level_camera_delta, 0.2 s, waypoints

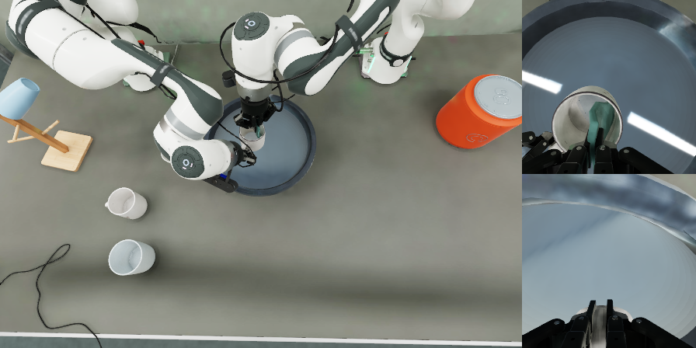R -92 784 363, 23 86 46, -89 0 45, 15. L -50 720 415, -4 100 -4, 91 5 41, 7. Camera 936, -5 94 34, 100 5 0

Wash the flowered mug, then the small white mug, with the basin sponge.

R500500500500500500485 L503495495497554497493
